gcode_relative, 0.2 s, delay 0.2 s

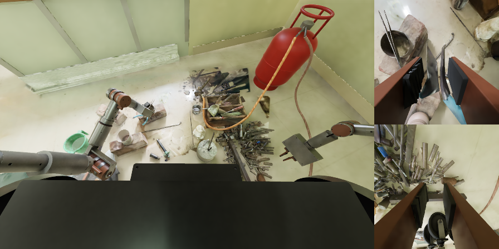R 330 -574 217, -16 19 -97, -95 -31 9, 20. L 612 250 251, 27 -30 -92, -60 -80 9, 30. Base. Camera 154 -1 930, 48 0 -88, 1 -100 1

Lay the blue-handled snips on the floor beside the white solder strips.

T1 G91 G1 X0.0 Y0.0 Z0.0 A0.0 B0.0 C0.0 S19.3
T2 G91 G1 X2.4 Y-2.6 Z0.7 A-0.2 B-0.7 C-0.6 S0.0
